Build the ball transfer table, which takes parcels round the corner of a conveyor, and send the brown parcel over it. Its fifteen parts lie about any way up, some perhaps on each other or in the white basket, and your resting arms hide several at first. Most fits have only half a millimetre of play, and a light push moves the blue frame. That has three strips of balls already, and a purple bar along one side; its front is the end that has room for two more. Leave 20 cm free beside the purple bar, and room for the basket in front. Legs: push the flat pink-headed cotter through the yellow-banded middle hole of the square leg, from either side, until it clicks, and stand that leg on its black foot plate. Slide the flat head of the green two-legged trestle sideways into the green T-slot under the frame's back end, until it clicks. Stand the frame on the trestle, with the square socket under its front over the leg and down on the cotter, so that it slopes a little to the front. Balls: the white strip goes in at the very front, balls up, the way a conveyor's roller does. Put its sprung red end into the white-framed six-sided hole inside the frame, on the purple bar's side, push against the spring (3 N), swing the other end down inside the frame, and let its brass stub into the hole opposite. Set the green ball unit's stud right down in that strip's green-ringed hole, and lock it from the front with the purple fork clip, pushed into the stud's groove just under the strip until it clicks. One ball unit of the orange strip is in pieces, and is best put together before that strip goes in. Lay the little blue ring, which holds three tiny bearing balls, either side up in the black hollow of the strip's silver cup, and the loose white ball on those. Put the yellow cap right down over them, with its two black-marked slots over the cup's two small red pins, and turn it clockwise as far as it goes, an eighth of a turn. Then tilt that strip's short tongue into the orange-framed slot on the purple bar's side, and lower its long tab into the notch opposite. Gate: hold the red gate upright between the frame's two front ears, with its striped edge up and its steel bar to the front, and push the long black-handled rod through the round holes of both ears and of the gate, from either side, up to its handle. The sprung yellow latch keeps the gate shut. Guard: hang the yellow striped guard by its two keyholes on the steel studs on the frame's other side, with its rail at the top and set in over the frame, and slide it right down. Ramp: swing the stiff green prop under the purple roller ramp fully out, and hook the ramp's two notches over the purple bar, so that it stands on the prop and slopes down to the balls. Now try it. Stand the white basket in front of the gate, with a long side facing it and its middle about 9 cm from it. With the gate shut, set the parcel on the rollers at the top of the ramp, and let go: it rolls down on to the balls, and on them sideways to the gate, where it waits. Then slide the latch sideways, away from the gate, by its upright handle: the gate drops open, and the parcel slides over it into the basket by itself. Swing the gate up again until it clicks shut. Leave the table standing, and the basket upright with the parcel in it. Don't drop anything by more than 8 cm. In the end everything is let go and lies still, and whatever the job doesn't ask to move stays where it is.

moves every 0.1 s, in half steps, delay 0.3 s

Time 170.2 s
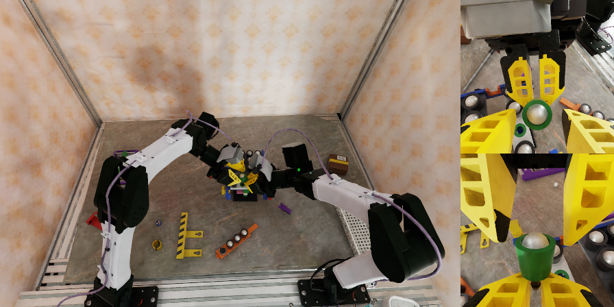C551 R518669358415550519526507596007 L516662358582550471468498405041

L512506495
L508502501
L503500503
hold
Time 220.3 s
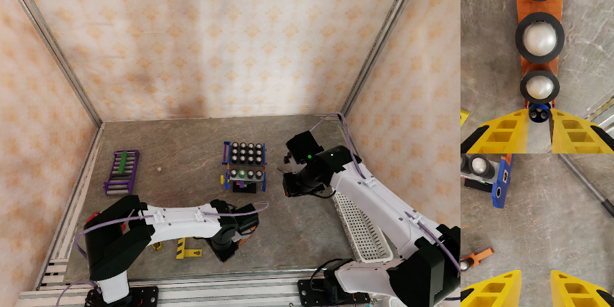C551 R555664349495595530598499519024 L500701313499600500561501421018

L500494500
L500494500
L500496500
L502496501
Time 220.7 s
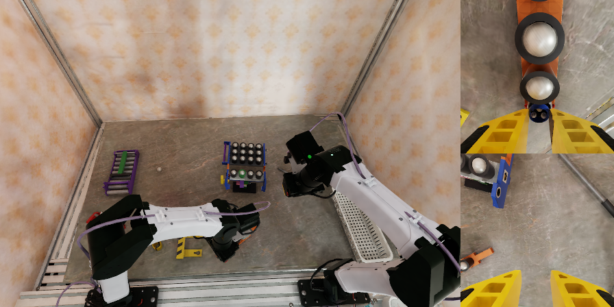C551 R555664349495595530598499519024 L500701313498600500561501421018

L502496501
L504498501
L504502501
hold
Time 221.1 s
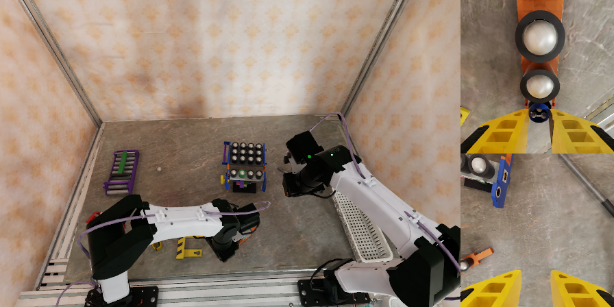C551 R555664349495595530598499519024 L500701313497600500561501421018

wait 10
L501504503
L502506501
L502506501
L500506500
L498504499
L498504499
L498504499
L498504499
